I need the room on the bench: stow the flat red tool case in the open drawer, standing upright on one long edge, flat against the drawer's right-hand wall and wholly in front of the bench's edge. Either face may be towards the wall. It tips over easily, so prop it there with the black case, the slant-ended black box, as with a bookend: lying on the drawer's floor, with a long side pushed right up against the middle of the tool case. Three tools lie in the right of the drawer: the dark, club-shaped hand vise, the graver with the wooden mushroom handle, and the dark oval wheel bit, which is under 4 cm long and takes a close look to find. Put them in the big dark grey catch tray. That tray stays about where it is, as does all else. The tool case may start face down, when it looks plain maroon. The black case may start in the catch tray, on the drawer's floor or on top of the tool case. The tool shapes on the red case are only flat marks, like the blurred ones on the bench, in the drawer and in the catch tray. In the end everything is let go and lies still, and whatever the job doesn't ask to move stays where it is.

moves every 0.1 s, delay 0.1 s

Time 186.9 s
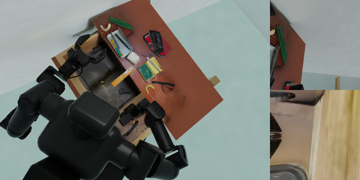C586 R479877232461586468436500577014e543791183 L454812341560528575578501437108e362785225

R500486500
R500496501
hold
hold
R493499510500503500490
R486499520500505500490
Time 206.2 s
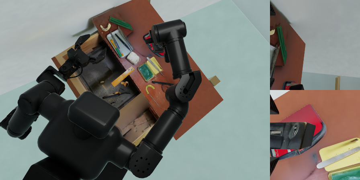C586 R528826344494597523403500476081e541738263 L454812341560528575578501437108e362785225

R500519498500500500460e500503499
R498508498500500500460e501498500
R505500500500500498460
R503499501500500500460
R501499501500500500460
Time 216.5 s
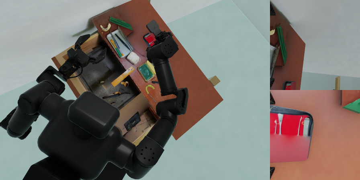C586 R528845345482596521577500564108e537773249 L454812341560528575578501437108e362785225

R499496500
R499496500501500500460
R500498501501500500460
R501501500500500500460
R501502499500500500460
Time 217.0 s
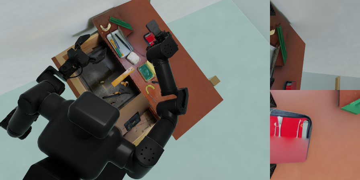C586 R527843345482596522576499564100e538772249 L454812341560528575578501437108e362785225

R501501499500500500460
R501502499500500500460
R501493499
R500484499
R500477501
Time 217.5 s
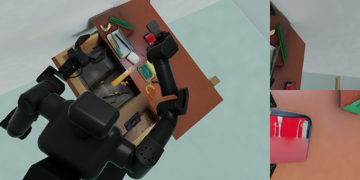C586 R527842344482596521577500564100e539772249 L454812341560528575578501437108e362785225

R499474504
R500483503e507489504
R500492503e505492503
R502497501
R500497501
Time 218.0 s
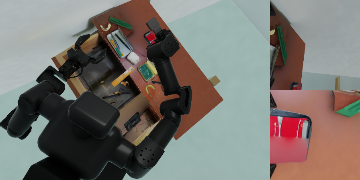C586 R527836344482596521577500564100e541769250 L454812341560528575578501437108e362785225

R499497502
R499497502
R499498501
hold
hold
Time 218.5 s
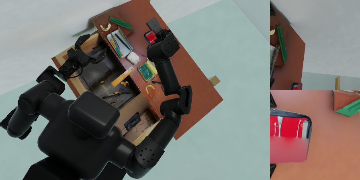C586 R527835345482596522577499564100e544769248 L454812341560528575578501437108e362785225

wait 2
R502495486
R505490471500501500490
R509487454
R509484443
R511486438500501499490
R511489437
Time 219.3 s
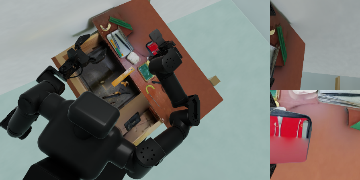C586 R531827322483596522578499563100e554772233 L454812341560528575578501437108e362785225

R510494436500501500490
R511497436
R507508432498502501490e499523439
R507512432498502501490
R510513433499502501490
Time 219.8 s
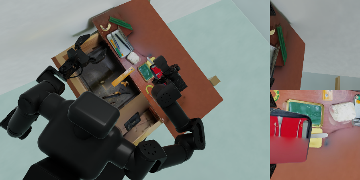C586 R536826290484596522579499562100e559778204 L454812341560528575578501437108e362785225

R511512434
R510513432499502500490
R510514431499503500490
R509514431498503501490
R511514429498503501490e456479416
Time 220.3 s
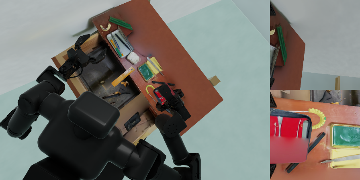C586 R542831259484596524580498560100e549777166 L454812341560528575578501437108e362785225

R511513429498503500490
R512512428498503500490
R510515438498503500490
R511517446498504500490
R506518468498502500490
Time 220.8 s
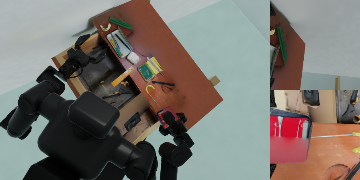C586 R546837230484596524581499559100e526767137 L454812341560528575578501437108e362785225

R504520484
R501512496499500500514
R499505497499500501508
R500501499500500500506
hold
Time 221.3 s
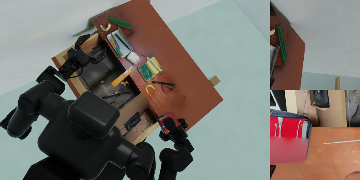C586 R547842226484596523582499558106e520764133 L454812341560528575578501437108e362785225

hold
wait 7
R499492500502501496500
R497484500504502492500
R490493501509503485489
R486506500512505478489
